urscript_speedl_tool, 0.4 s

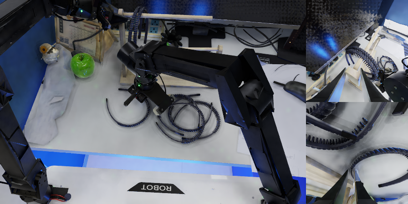R -40 689 450, -11 97 20, -67 8 -74, 14. L -95 481 582, 80 50 33, 45 -13 -89, 33. Camera 704, -1 85 52, 100 1 0

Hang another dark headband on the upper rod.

speedl(in_tool([-0.003, 0.003, -0.004, 0.00, -0.02, -0.01]), a=5) # right
rq_move(255) # right
speedl(in_tool([0.000, 0.000, 0.000, 0.00, 0.00, 0.00]), a=5) # left
rq_move(184) # left
